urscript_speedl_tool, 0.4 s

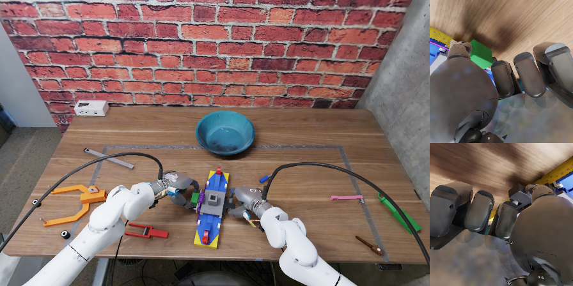R 55 857 449, -46 88 11, -19 2 -98, 19, tips -17 -142 245, -16 -170 246, -3 -137 150, 18 -140 143, 34 -151 127. L -82 847 473, 26 96 -5, 15 1 99, 37, tips -47 143 238, -47 190 238, -19 146 142, 0 150 131, 19 159 122. Camera 890, 0 75 66, 100 0 0

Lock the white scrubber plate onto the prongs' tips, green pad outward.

speedl(in_tool([0.000, 0.000, 0.000, 0.00, 0.00, 0.00]), a=5) # right
rq_move(255) # right
set_thumb([0.000, 0.000, 0.000]) # right
set_index([0.000, 0.000, 0.000]) # right
set_middle([0.000, 0.000, 0.000]) # right
set_ring([0.000, 0.000, 0.000]) # right
set_little([0.000, 0.000, 0.000]) # right
speedl(in_tool([0.011, -0.002, -0.003, 0.02, -0.03, 0.02]), a=5) # left
rq_move(255) # left
set_thumb([0.000, 0.000, 0.000]) # left
set_index([0.000, 0.000, 0.000]) # left
set_middle([0.000, 0.000, 0.000]) # left
set_ring([0.000, 0.000, 0.000]) # left
set_little([0.000, 0.000, 0.000]) # left
